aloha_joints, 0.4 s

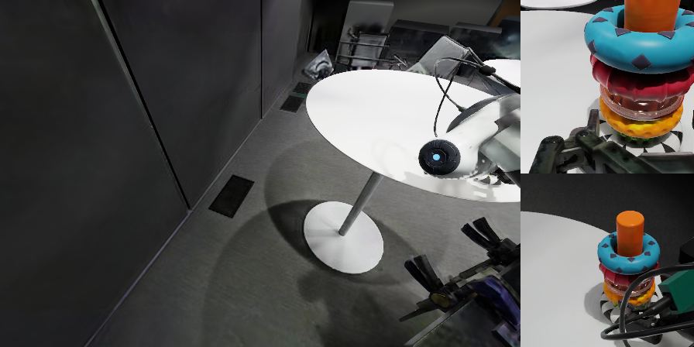R joints -3 35 2 -137 -86 109 -8, 387 -233 64, -5 -94 -35, -100 5 0, 88. Camera 282 521 452, 62 -29 -73, -42 -91 0
[-0.057, 0.609, 0.028, -2.391, -1.501, 1.911, -0.138, 1.00]

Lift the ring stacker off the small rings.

[-0.083, 0.610, 0.021, -2.391, -1.515, 1.958, -0.138, 1.00]
